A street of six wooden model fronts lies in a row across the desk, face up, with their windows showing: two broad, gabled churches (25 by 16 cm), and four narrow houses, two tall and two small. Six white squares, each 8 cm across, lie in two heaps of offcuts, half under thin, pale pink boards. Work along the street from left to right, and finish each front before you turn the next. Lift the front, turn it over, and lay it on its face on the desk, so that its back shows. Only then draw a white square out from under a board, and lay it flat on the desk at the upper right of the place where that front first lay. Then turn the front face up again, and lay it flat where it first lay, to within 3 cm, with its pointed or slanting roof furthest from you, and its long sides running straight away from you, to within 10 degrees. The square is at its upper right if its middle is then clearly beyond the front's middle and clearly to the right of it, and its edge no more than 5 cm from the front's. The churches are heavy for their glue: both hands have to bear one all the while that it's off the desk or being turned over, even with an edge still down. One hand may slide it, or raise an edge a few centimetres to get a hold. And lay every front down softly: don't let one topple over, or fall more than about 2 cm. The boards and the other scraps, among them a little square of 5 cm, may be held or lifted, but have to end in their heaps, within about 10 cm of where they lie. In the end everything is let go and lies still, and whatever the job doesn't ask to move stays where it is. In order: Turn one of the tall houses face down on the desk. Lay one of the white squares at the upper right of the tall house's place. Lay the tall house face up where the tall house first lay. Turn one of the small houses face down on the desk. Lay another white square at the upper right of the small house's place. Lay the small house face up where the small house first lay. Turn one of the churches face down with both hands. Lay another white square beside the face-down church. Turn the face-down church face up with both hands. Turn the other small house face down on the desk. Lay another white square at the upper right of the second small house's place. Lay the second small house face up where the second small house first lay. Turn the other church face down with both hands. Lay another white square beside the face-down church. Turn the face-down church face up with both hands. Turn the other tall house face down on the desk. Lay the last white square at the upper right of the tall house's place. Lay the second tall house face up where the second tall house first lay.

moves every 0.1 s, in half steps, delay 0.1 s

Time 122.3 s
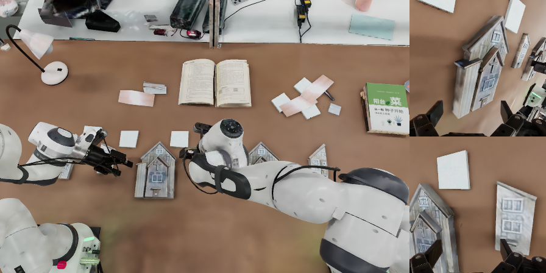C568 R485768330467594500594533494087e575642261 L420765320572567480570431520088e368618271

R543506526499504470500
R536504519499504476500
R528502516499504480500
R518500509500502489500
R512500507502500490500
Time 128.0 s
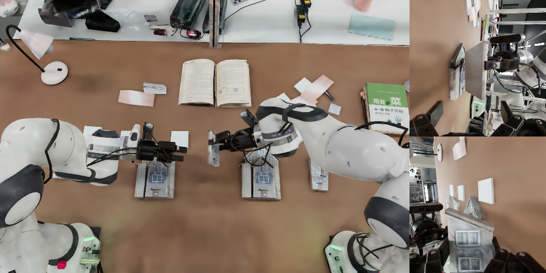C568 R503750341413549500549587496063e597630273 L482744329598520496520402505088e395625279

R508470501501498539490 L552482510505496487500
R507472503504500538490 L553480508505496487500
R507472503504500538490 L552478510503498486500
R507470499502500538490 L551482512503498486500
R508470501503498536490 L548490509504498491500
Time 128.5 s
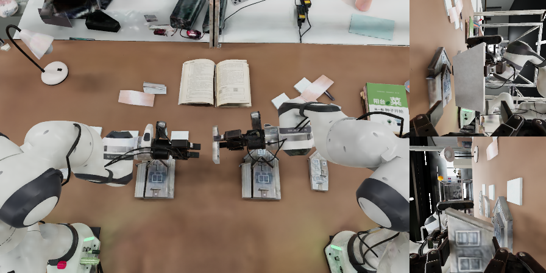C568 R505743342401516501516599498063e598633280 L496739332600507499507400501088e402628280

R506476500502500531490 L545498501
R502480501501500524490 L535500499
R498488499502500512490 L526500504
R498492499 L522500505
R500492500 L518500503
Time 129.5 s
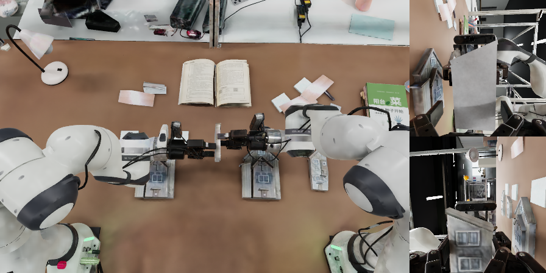C568 R506738342400496501496600500063e596637286 L510739332600505499505400499088e409632280

L509498504499500502460
L503500503498500499460
L499496502498500499460
L497498501500500500460
R498496499 L497500501500500500460
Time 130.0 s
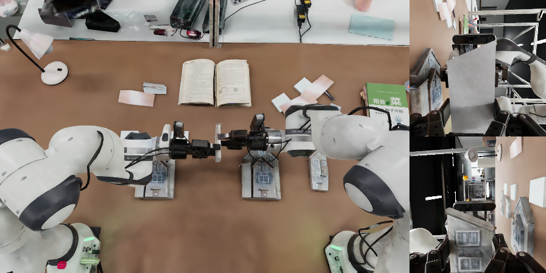C568 R507739342400496501496600500063e596637286 L511738332600504499504400500064e410633280

R498496499 L497500501500500500460
R498496499 L497500501500500500460
R498496499 L497500501500500500460
R498496499
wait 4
R500498500499500502524
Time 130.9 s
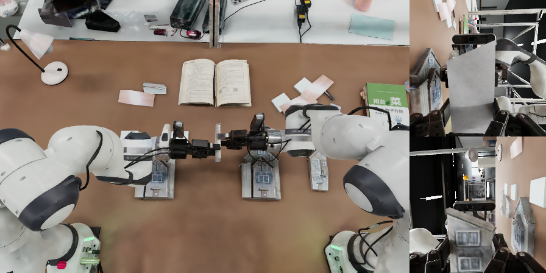C568 R507739342400496501496600500063e596637286 L511738332600504499504400500063e410633280

R500498500499500502524
R500498500500500500524
R502506501502500496518 L499504502
R521512502500500496510 L484500502
R535512499 L472492500
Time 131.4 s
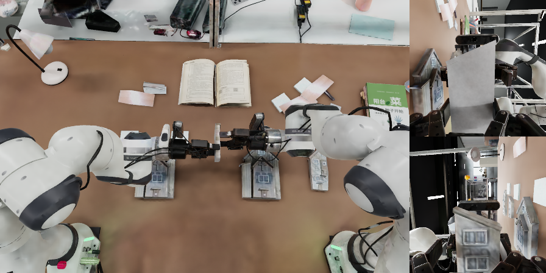C568 R507737342400495500495600500087e596637286 L510739332600505500505400500063e409632280

R550510505500500494500 L466498488501500513490
R554512511505500489500 L470502477500500528490
R553514517505500483500 L490502470500500537490
R551518518506500481500 L501506470500500537490
R548520520505500478500 L504514474498500538490
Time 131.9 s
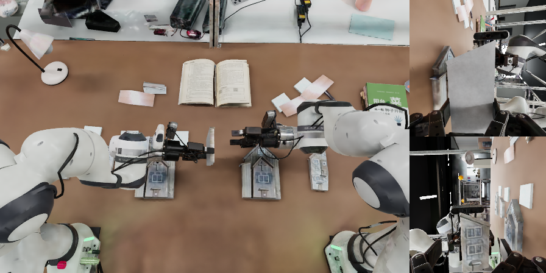C568 R519740345400503501503600502087e601634285 L504741328597525500525403500063e401626274

R549518522505500478500 L507512473498500536490
R551520523505498476500 L506508474500500537490
R550520520505498476500 L505510472499500539490
R547520521505498476500 L507510473499500539490
R547520521505498476500 L507508473500500537490
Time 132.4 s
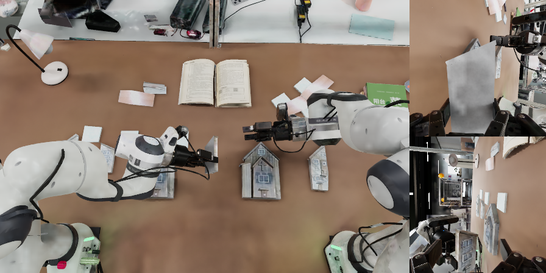C568 R532744351402522500522597507087e606630283 L505745321582557500557418500063e398623267

R549520524505498476500 L506514468500500537490
R550518525505498476500 L505516465499500539490
R549518524505498476500 L508520460498500538490
R550520525505498476500 L507522455498500536490
R549520522505498478500 L507524451501500530490
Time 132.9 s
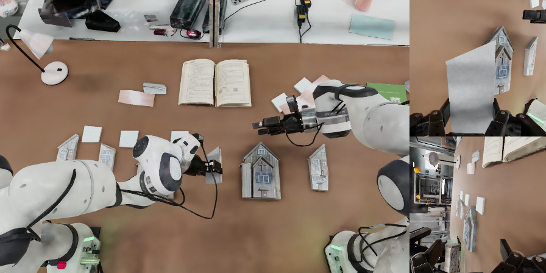C568 R545748357409541500541590512087e609628281 L506750312558582499582442500063e401623262

R551518523505498478500 L507522451501498529490
R550518525505496476500 L508522454501498524490
R550518525505496476500 L507522455500500522490
R550518525505498476500 L506522453500500522490
R551518523505498478500 L511522453500500522490
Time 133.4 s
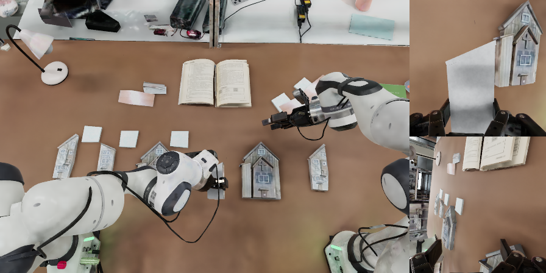C568 R557752363419558500557580518087e611627280 L508757299537593499593463500063e405625257

R550516525503496477500 L511520451501498520490
R552518525503496476500 L511522453501498520490
R552520527505496476500 L509522452503500520490
R549520524505496478500 L511520453500500522490
R552518525503496477500 L510524454501498520490
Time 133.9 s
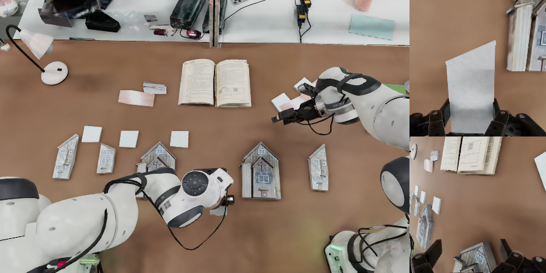C568 R570756369431573500571567523087e611628280 L509764285519598500598481500063e411628251

R553518528503496476500 L511524457501500520490
R552516527503496476500 L510532459501500518490
R550518525503496476500 L511534461500500517490
R552518525503496477500 L509542473500500511490
R553518528503494477500 L508548481501498507490
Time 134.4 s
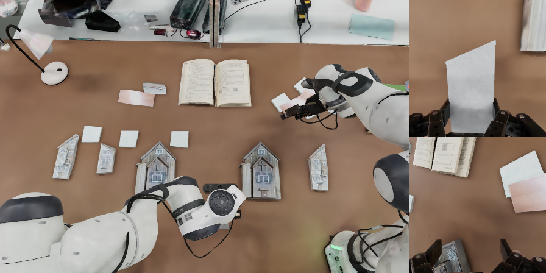C568 R583760375448585500582551527087e609629282 L511773274502600500600498500063e420635245

R553516528503494477500 L506546491
R552516527503496476500 L506538496
R550516525503496476500 L505526498
R552516527503494477500 L504518500
R553516530503494477500 L506512496
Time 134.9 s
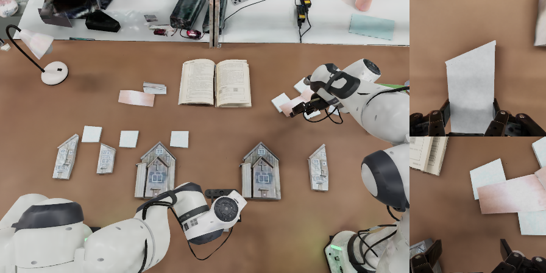C568 R596764381465594499589533532087e605633285 L511783273499600501600501501063e426640244

R555514529503496477500 L506510496
R550514525503494477500 L503504497
R550514527503494477500 L505500498
R551514529501494477500 L505498498498502499525
R553514528501494477500 L503498497498502499525
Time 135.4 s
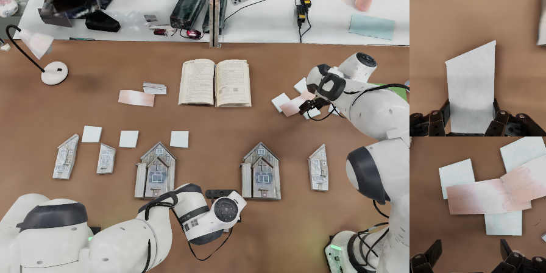C568 R610768387484599499591515538087e600638290 L511785273499600501600501501063e427642244

R552514527501494477500 L503498497498500499525
R552512527503494477500 L503496497498500499517
R529508518502498486500 L502474496500500500508
R510502508 L498456499
R500496504 L497450501
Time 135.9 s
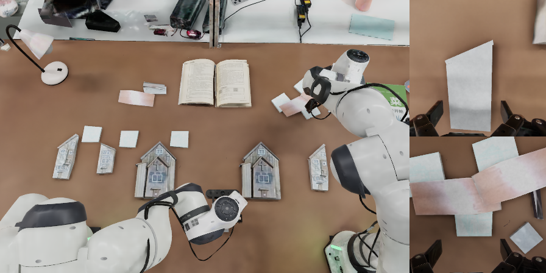C568 R620772392500600499591500541087e595643293 L512782273500600500600500500088e427641244

R502496505 L496474500
R503498503 L497486501
L498482499
L499476502
L497478501
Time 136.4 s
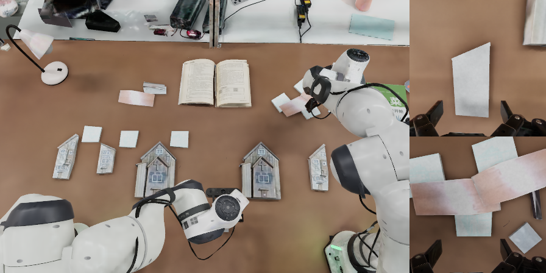C568 R620771392500600499591500541087e595643293 L512775273500600500600500500088e423637244

L497486501
L498486499
L497484501
L497482501
L497490501
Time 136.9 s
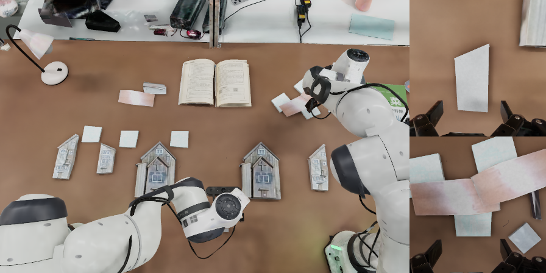C568 R620771392500600500591500541087e595643293 L512771273500600500600500500088e420635245

L497496501
hold
hold
hold
R500524500
R500546500
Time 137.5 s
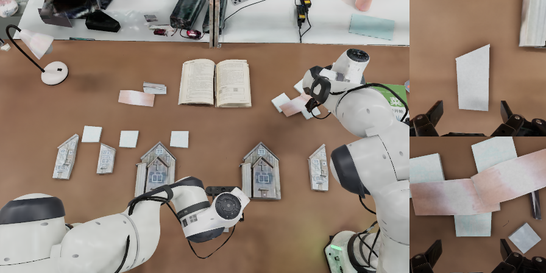C568 R620772392501600499591500541087e595644294 L512770273500600500600500500088e420634245

R499560502
R498552506
R496534505
R497526503
R497520503
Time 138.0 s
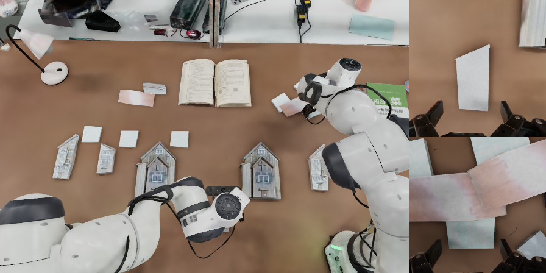C568 R621784392501600499591499541087e593650298 L512770273500600500600500500088e420634245

R497516503
R498508504
R499502502
R497500501501498503460
R496502500501498503460
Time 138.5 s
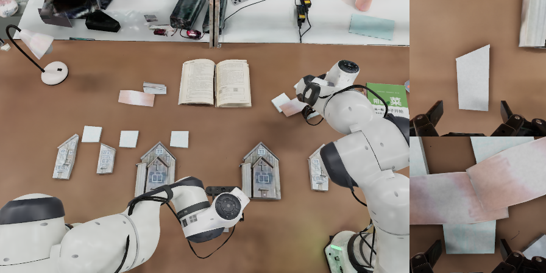C568 R621786392501600499591499541086e593651300 L512770273500600500600500500088e420634245

R497502501501500503460
R497500501499500502460
R498492499491500496460
R498484499480500490460
R500476500469500485460
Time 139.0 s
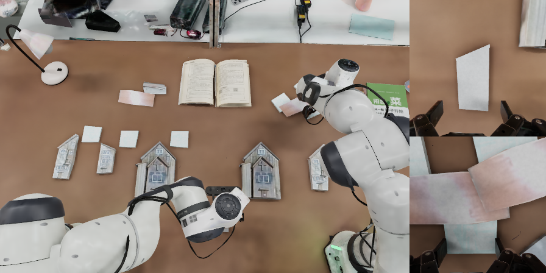C568 R620785392502600495591500542073e593652301 L512770273500600500600500500088e420634245

R502472501466500484490
R509474495464500483490
R510476491464500483490
R513480479468502483490
R515482474474500485490
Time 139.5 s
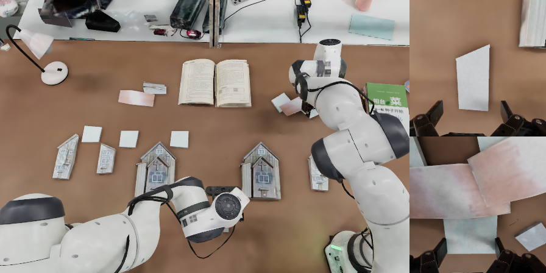C568 R621780389516592465591500542073e592661306 L512770273500600500600500500088e420634245

R521488459486500492490
R522494455
R518496466
R511484474
R512474475
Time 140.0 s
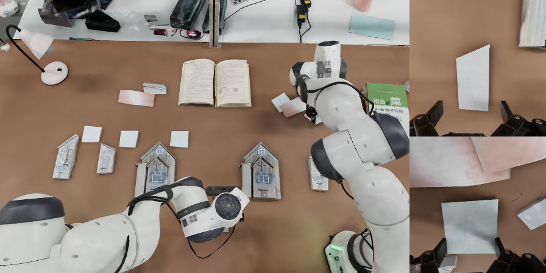C568 R626777380520588457591500541073e592660305 L512770273500600500600500500088e420634245

R512456475
R508444486
R501464498
R502490496
R503506497
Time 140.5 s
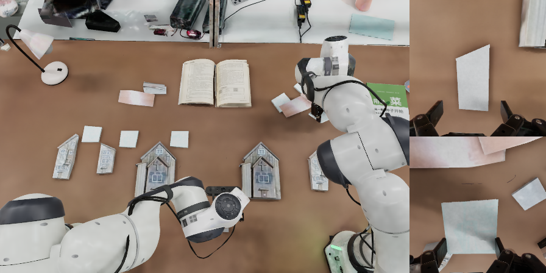C568 R627768377520588457591500542073e592654301 L512770273500600500600500500088e420634245

hold
hold
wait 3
R477500493501498503490
R455502488505496504490
R440504484507496505490
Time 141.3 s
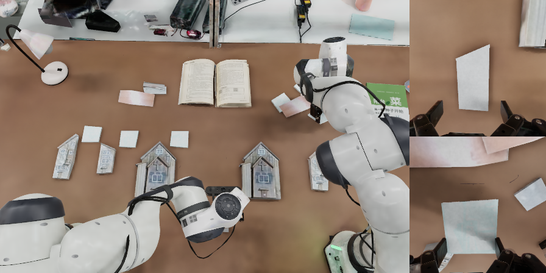C568 R625768376520589458590500543073e591653300 L512770273500600500600500500088e420634245

R444504484507496505490
R450504486506496507490
R449504488508498507490
R447504487507498505490
R447506487507496505490
